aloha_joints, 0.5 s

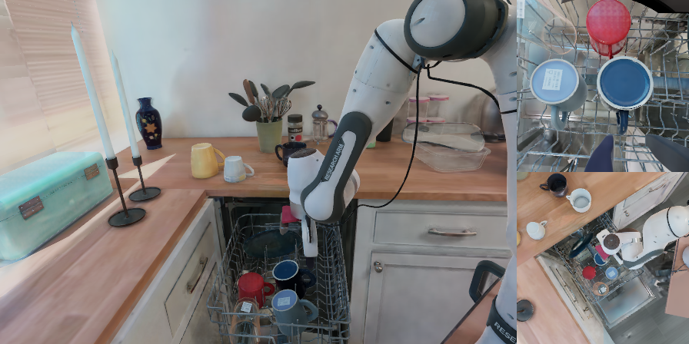R joints 1 20 4 -140 -15 158 17, 468 55 -139, -2 -5 -100, 75 -66 2, 44. Camera -39 569 446, 76 -53 -38, -59 -80 -6
[0.022, 0.354, 0.078, -2.443, -0.267, 2.766, 0.300, 0.54]

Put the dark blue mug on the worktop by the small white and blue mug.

[0.076, 0.513, 0.010, -2.396, -0.326, 2.878, 0.361, 0.53]
